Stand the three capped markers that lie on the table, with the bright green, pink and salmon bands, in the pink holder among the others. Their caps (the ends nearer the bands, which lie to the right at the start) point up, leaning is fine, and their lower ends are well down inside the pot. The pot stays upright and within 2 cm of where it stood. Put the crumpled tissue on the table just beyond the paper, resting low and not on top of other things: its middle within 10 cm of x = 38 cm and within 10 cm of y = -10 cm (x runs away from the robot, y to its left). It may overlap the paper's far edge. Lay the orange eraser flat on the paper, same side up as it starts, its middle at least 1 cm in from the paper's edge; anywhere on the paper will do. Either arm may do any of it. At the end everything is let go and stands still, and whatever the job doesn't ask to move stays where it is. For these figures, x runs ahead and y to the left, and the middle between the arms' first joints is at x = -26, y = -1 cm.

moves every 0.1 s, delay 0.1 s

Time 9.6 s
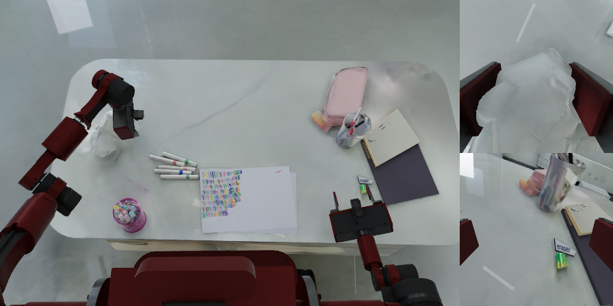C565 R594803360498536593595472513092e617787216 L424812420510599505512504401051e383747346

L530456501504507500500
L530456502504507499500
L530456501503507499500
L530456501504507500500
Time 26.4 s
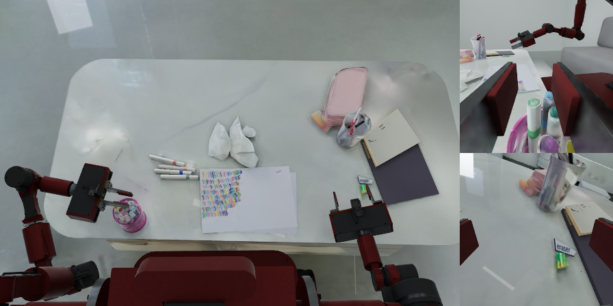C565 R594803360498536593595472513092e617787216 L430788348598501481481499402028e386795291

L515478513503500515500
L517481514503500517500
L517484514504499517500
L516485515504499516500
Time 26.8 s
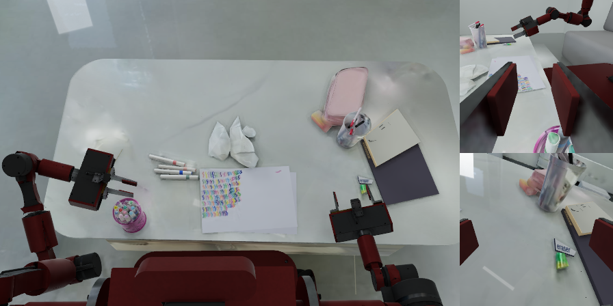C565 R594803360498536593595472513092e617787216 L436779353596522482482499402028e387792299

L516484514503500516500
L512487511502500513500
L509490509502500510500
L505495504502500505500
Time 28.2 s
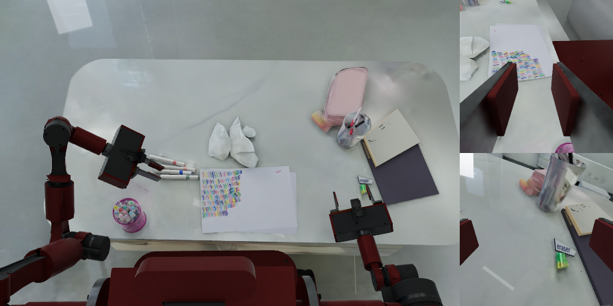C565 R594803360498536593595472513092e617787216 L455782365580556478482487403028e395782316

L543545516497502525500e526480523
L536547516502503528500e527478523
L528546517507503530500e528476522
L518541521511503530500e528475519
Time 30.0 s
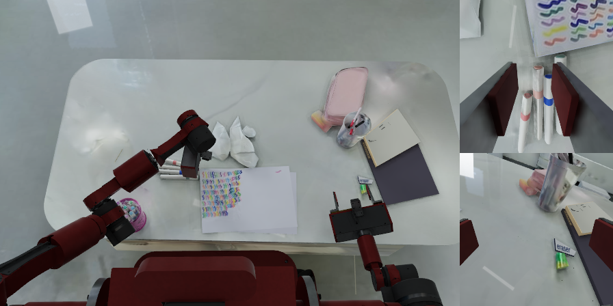C565 R594803360498536593595472513092e617787216 L475817387501600500487500401027e420761334

L500503500
L499503500
L499503500
L500503500
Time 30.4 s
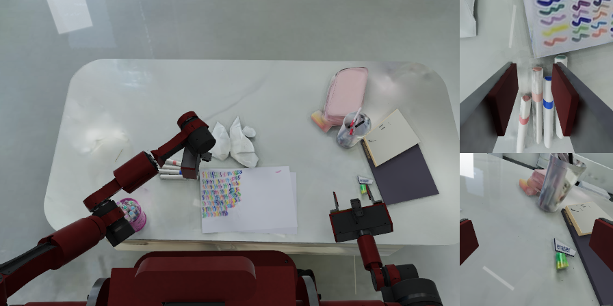C565 R594803360498536593595472513092e617787216 L475819387501600500487500401027e419761334

L500503500500499500500
L500503499
L500503499
L499503500
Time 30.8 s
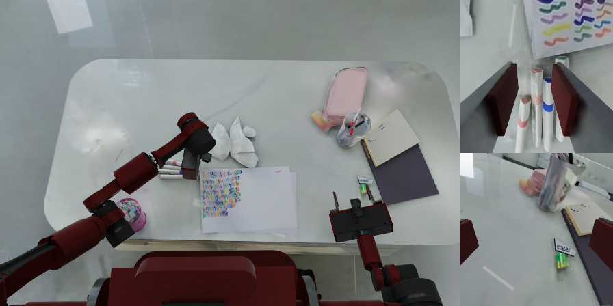C565 R594803360498536593595472513092e617787216 L475820387501600500488500401027e419762334

L499503500
L500503500
L500503500
hold
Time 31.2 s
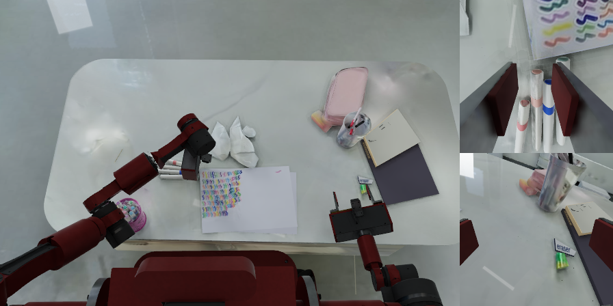C565 R594803360498536593595472513092e617787216 L474821387501600500488500401027e419762333

hold
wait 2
L500504500
L499509501
L499510501
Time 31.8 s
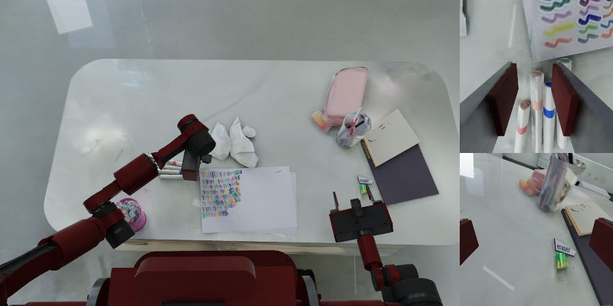C565 R594803360498536593595472513092e617787216 L474823387501600500488500401027e419763333

L500509500
L500508500
L500508500
L500504500499500500473
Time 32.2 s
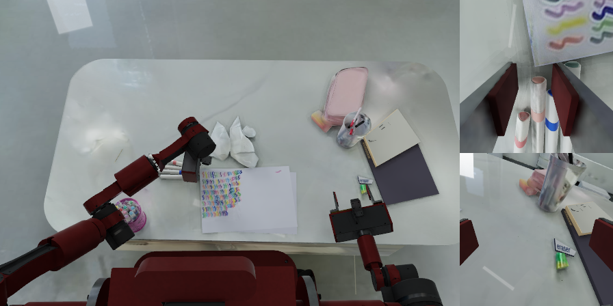C565 R594803360498536593595472513092e617787216 L474827387501600500488500401027e419763333

L500501500499500500473
L500500500500500500489
L500500499500500500489
L500500500500500500489
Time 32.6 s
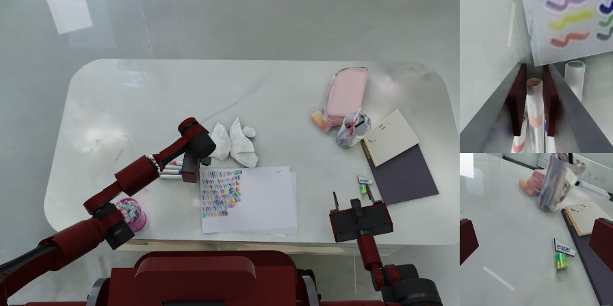C565 R594803360498536593595472513092e617787216 L474828388500600500488500401012e419763333

L498486500500500498490
L497472498499500496490
L489467497498500490490
L483465496497500483490
L480465496497500482490
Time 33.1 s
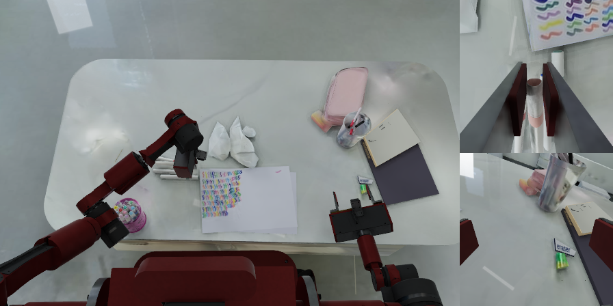C565 R594803360498536593595472513092e617787216 L472815387513599498487499401012e413765333

L480465495497500482490
L480467493497500482490
L480469492496501482490
L479470489496501481490
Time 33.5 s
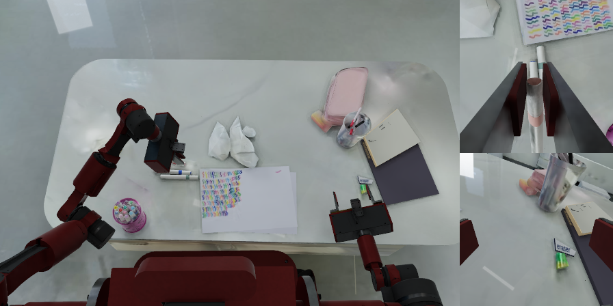C565 R594803360498536593595472513092e617787216 L463800384540591493486498401012e400771330

L479471487497500481490
L479475484497500482490
L479477483497500482490
L478478481497500481490
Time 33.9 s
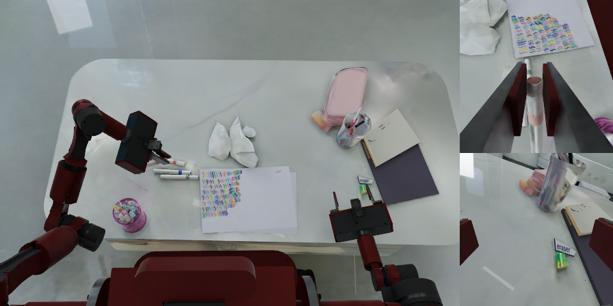C565 R594803360498536593595472513092e617787216 L454787378564576489485498401012e391776325

L478479479497501481490
L478480478496501482490
L478479478496501482490
L478479478497500482490
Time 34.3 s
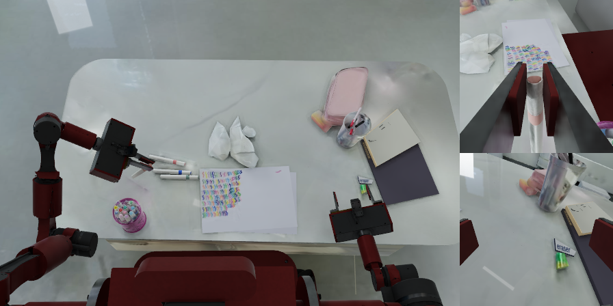C565 R594803360498536593595472513092e617787216 L445778369583554485483498401012e385782316

L478479478497500481490
L477480479497501481490
L477480479496501482490
L478479478496501482490
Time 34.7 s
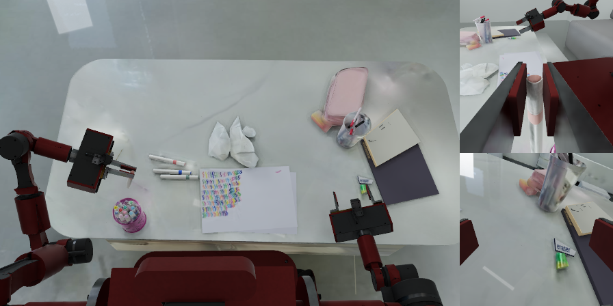C565 R594803360498536593595472513092e617787216 L435768359595527482482499402012e381787307

L478479478497500481490
L482484483498500485490
L486488487498501489490
L493494493499500495490
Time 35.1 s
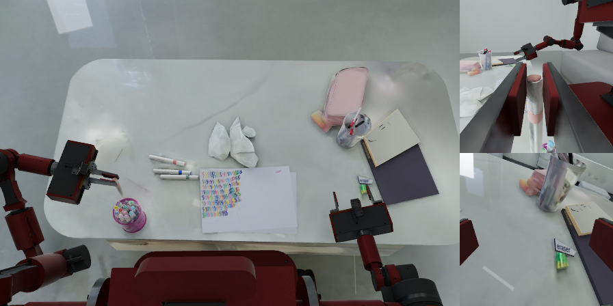C565 R594803360498536593595472513092e617787216 L427760351598502481481500402012e380791300

L499499498
hold
hold
hold
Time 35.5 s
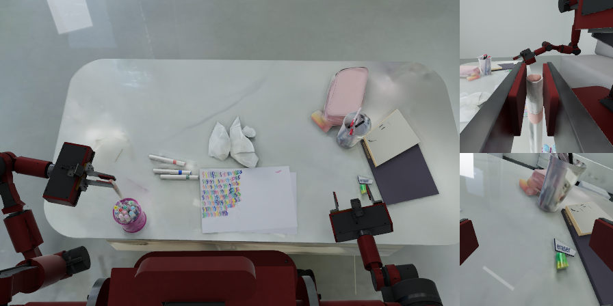C565 R594803360498536593595472513092e617787216 L426759350598499481481500402012e380791299

L500506500
L501512501501501500490
L500514500
L500514500
L498514500
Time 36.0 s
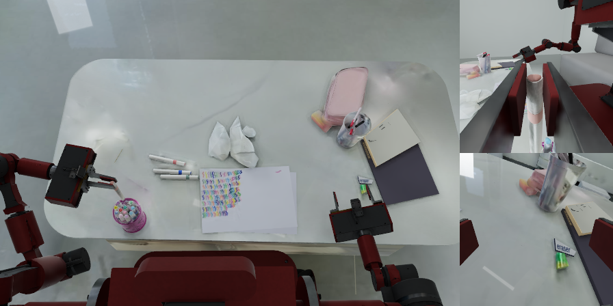C565 R594803360498536593595472513092e617787216 L425764350598500481481501402012e380792298

L496513499501500499490
L497513499
L498513500
L499513500
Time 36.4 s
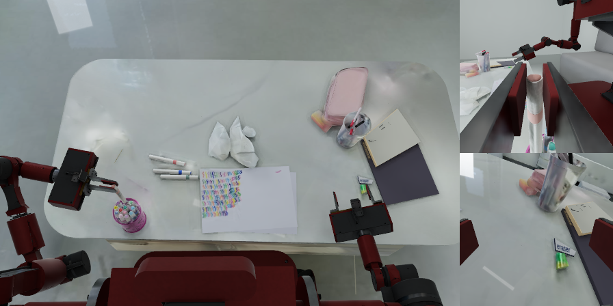C565 R594803360498536593595472513092e617787216 L425769350598499480480502402012e380792296

L500514499
L500514499
L500513500
L500513500
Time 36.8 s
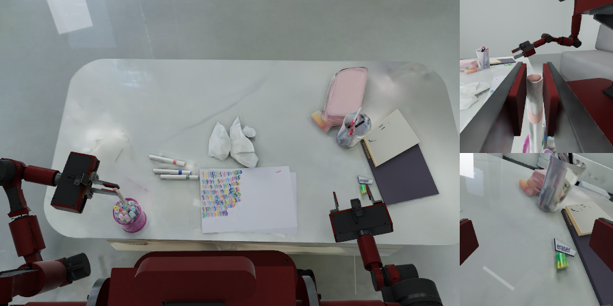C565 R594803360498536593595472513092e617787216 L424775350598499481481502402012e380793294

L500514500
L500514500
L500514500
L499513499
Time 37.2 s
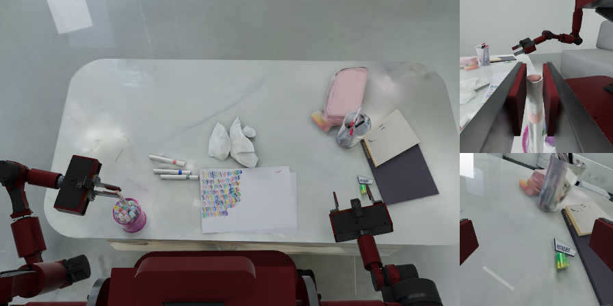C565 R594803360498536593595472513092e617787216 L424781350598499481481502402012e380793293

L499513499
L500514500
L500514500
L500513500
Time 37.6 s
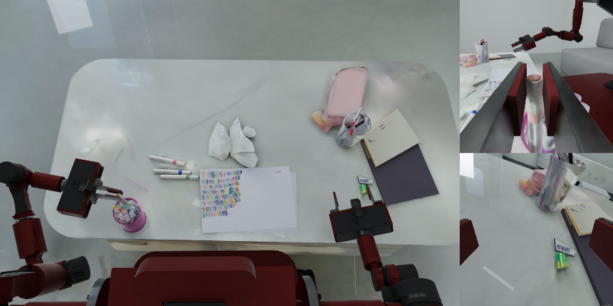C565 R594803360498536593595472513092e617787216 L424787350598499481481502402012e380794293

L500513500
L500507500500500500515
L500501500500500500515
hold
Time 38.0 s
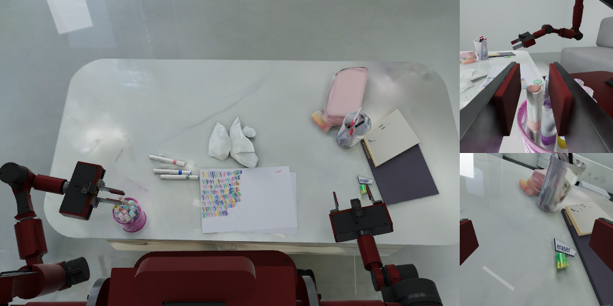C565 R594803360498536593595472513092e617787216 L424791350598499481481501402025e379794292

hold
hold
hold
L500488500500500501500
L501477501
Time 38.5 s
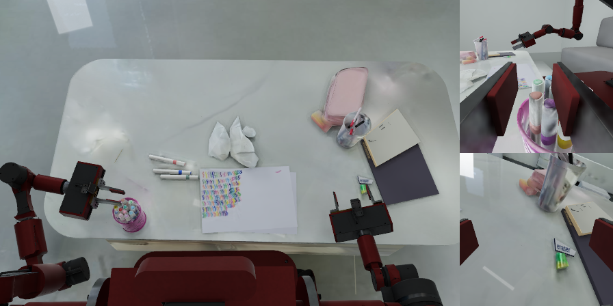C565 R594803360498536593595472513092e617787216 L424791350598499481481501402028e379794293

L507477507502500508500
L512481512504500515500
L513485513504500516500
L513487513504501516500
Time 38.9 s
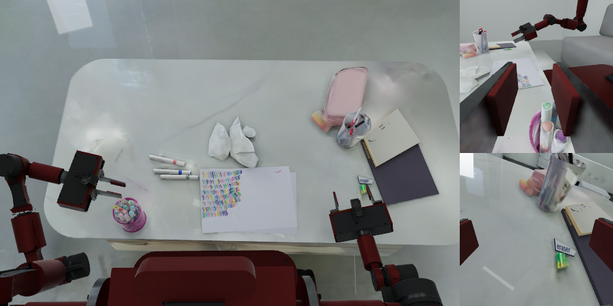C565 R594803360498536593595472513092e617787216 L427782353597515481480501402028e379792297

L513487514504501516500
L512487514504500516500
L512488514504500516500
L513488514504500516500
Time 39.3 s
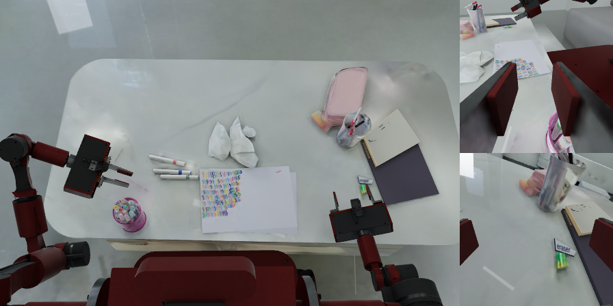C565 R594803360498536593595472513092e617787216 L433777359590539481480500402028e379787308

L513487513504501515500
L512487513505501515500
L509490511504500512500
L507492508502500509500
